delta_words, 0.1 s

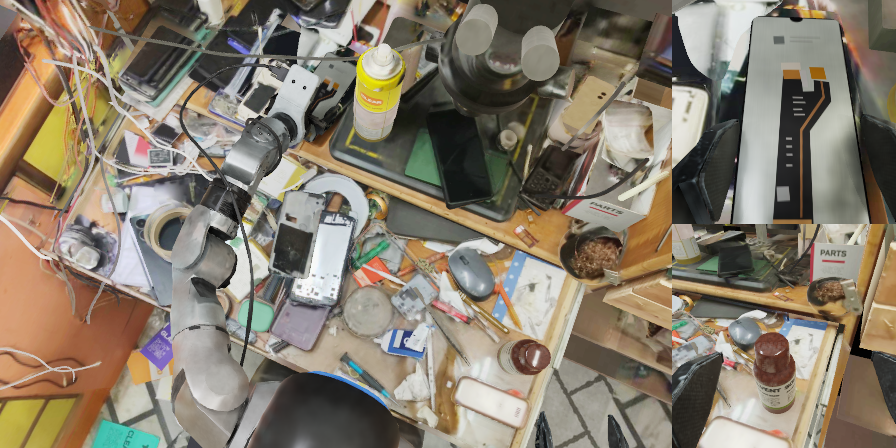R 313 779 -65, 4 26 96, 100 5 -6, 82. L -33 866 433, 44 57 70, 85 -1 -53, 66. Camera 914, 0 97 25, 100 0 0

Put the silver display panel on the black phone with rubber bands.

R right 0 tipaway 0 L left 1 down 9 near 1 tipleft 1 close 18
